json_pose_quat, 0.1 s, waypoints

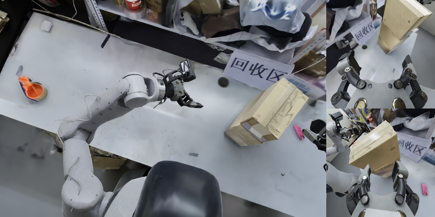R 453 -403 395, 49 81 -32, 70 -59 -40, 63. L 466 4 375, 40 -82 -42, -83 -51 20, 119. Camera 183 45 1206, 21 7 -98, 31 -95 0
{"right": {"position": [0.453, -0.403, 0.395], "rotation": [0.389, -0.778, -0.235, -0.433], "gripper": 0.063}, "left": {"position": [0.466, 0.004, 0.375], "rotation": [0.335, 0.761, -0.363, 0.422], "gripper": 0.119}}

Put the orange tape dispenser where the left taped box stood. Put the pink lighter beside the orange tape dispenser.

{"right": {"position": [0.454, -0.413, 0.378], "rotation": [0.377, -0.787, -0.234, -0.429]}, "left": {"position": [0.454, 0.050, 0.362], "rotation": [0.319, 0.771, -0.351, 0.425], "gripper": 0.120}}
